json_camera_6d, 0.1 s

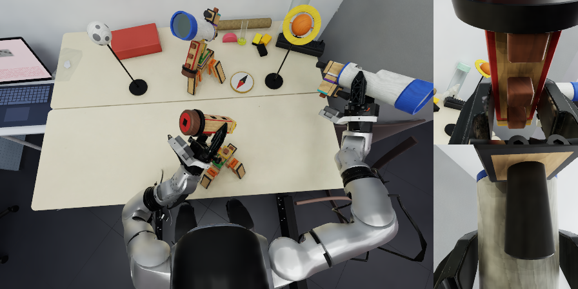R 358 -160 456, 4 -100 -9, -79 3 -61, 60. L 6 -47 434, 51 -84 -20, 58 50 -64, 31. Camera 703, 0 -27 -96
{"right": {"position": [0.358, -0.160, 0.456], "rotation": [-0.608, -0.094, 0.788, -0.793, 0.027, -0.608], "gripper": 0.060}, "left": {"position": [0.006, -0.047, 0.434], "rotation": [-0.637, -0.206, -0.743, 0.581, 0.504, -0.639], "gripper": 0.031}}

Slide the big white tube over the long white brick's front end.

{"right": {"position": [0.333, -0.158, 0.452], "rotation": [-0.569, -0.088, 0.818, -0.819, 0.144, -0.555], "gripper": 0.047}, "left": {"position": [0.008, -0.048, 0.432], "rotation": [-0.632, -0.217, -0.744, 0.590, 0.488, -0.643], "gripper": 0.019}}
